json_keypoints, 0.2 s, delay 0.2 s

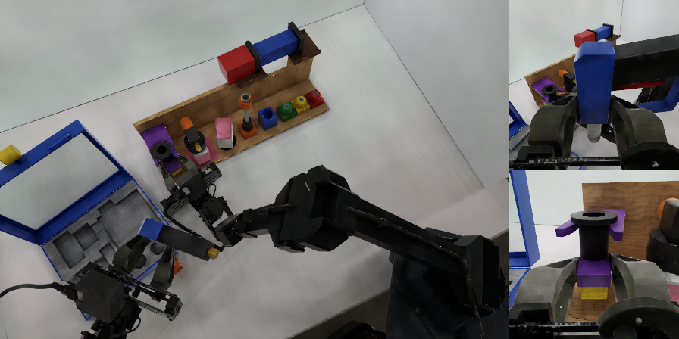R 506 46 56, 98 17 -6, 17 -99 -2, 30. L 302 104 242, 61 -75 -26, -78 -63 -1, 32. Camera 153 15 763, 31 -17 -94, -51 -86 -1
{"right": {"points": [388.0, 25.4, 62.4, 501.9, 70.1, 56.1, 510.2, 21.0, 55.0]}, "left": {"points": [229.3, 193.7, 273.1, 281.9, 87.3, 241.7, 322.3, 119.9, 242.1]}}

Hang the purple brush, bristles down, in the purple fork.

{"right": {"points": [390.2, 24.8, 59.2, 506.7, 54.4, 53.2, 510.0, 34.7, 52.7]}, "left": {"points": [229.3, 193.8, 273.1, 294.3, 97.4, 241.8, 309.9, 109.9, 241.9]}}
